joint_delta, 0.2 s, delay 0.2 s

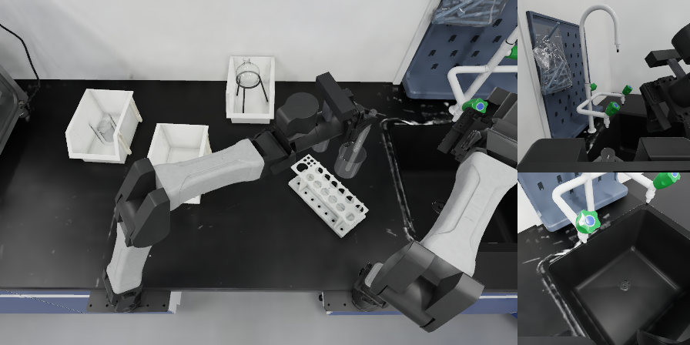R joints -39 70 75 -45 0 0, 255 -497 234, 59 -48 -65, -63 -78 0, 74. L joints -59 118 104 20 8 2, 311 -272 304, 39 -92 9, -92 -40 -5, 12. Camera -141 -31 827, 52 0 -86, 0 -100 0

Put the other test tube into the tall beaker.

R500500500500500500499 L497588549553334497488
